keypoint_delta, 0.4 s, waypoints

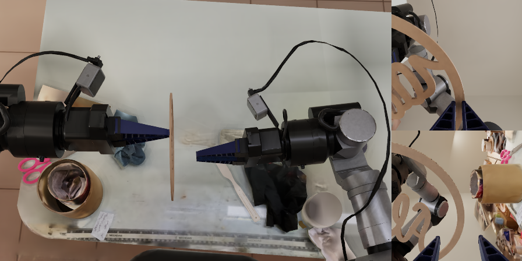R 10 857 210, -100 2 -5, 2 100 1, 40. L -50 687 205, 100 2 3, 2 -100 0, 9. Camera 1035, 0 96 29, 100 0 0

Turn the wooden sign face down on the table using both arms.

R497503500501501500499492499 L499497502499506499500488500
